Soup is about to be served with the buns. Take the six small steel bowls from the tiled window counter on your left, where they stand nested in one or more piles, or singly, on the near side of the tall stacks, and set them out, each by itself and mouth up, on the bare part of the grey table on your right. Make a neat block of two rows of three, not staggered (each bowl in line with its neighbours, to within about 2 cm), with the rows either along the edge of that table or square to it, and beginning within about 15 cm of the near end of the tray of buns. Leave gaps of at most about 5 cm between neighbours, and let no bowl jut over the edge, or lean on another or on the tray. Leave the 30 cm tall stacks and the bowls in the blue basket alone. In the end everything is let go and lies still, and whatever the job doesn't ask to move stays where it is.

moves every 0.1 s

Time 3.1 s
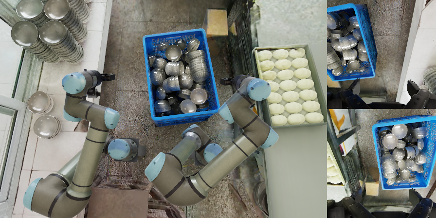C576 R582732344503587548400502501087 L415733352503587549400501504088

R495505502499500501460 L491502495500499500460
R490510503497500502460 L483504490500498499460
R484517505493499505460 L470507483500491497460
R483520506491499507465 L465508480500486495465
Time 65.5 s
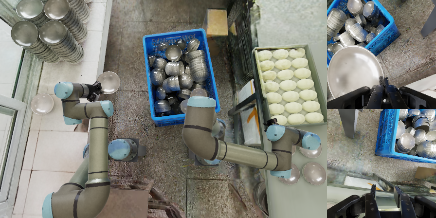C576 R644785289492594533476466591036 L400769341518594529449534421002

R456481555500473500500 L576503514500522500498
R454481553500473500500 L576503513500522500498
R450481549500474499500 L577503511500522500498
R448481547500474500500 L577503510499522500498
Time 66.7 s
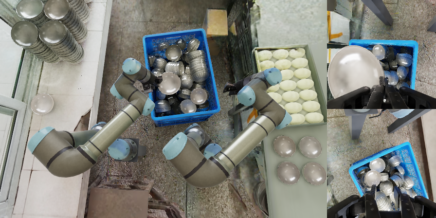C576 R582764339468594509409466525036 L488772351534594505407534486002

R442490531500478500500 L573502505500518500498
R446493529500482500500 L569502504500516500498
R455499525500490500500 L558501501500510500498
R461503521500494500500 L551501499500506500498
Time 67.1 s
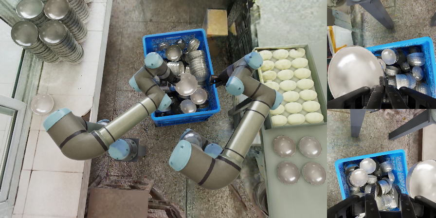C576 R563762349466594502406466506036 L512772353534594499406534503002

R473510513 L537501498
R481514507 L530501498
R492511502 L515500499
R497506501 L507500499
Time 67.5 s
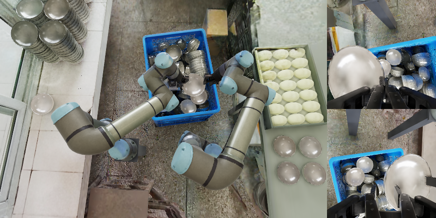C576 R557766352467594501406467505036 L521773352534594498406534504002

R500501500
hold
R496510499
R492520498
R490523497
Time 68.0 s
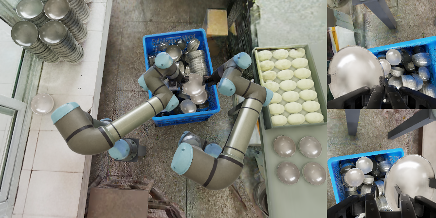C576 R555770351466594501406466505036 L521773352534594498406534504002

R492518498
R496509499500500500464
R498503500500500500464
R500500500500500500466
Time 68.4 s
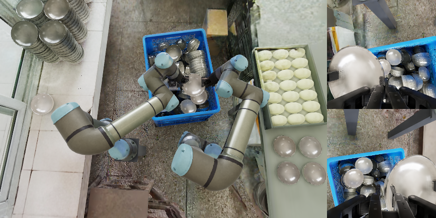C576 R554774351467594501406467505019 L521773352534594498406534504002

R500500500500500500481
hold
hold
hold
hold
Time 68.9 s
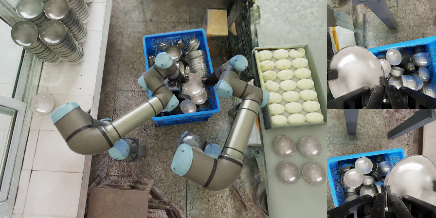C576 R554774351466594501406466505003 L521773352534594498406534504002

L500500500500500500534
L500500500500500500534
L497493501500500500533
L495486501500500500521
